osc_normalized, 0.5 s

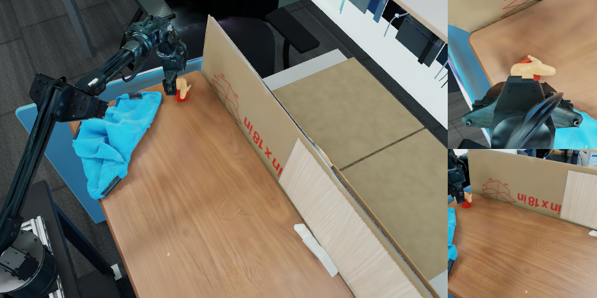R 383 295 42, 0 0 -100, -36 -93 0, 39. Camera 216 -312 704, 24 49 -84, 89 -45 0

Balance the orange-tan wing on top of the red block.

[-0.024, -0.009, 0.155, -0.013, 0.009, -0.009, -1.00]
